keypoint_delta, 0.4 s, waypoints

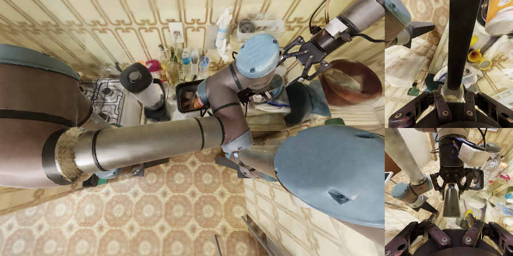R 362 375 318, -40 89 -21, -46 0 89, 88. L 296 419 286, 55 79 29, -46 -1 89, 54. Camera 833, -1 97 25, 100 1 0

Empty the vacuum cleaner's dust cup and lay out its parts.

R493515497498500504502500496 L501500500518501465481501535
